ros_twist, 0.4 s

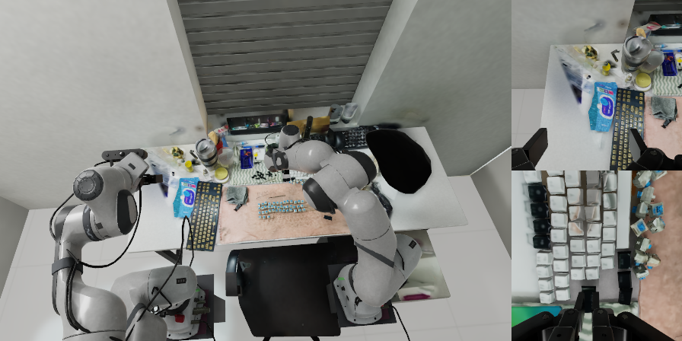R 572 -137 29, -1 0 -100, -100 5 1, 11. L 349 410 458, 48 1 -88, -1 -100 -1, 88. Camera -110 40 1320, 47 -2 -88, -7 -100 -2

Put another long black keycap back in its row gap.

right_twist: {linear: {x: -0.007, y: 0.001, z: -0.020}, angular: {x: 0.00, y: 0.00, z: 0.00}}
right_gripper: {position: 0.000}
left_twist: {linear: {x: 0.000, y: 0.000, z: 0.000}, angular: {x: 0.00, y: 0.00, z: 0.00}}
left_gripper: {position: 0.088}
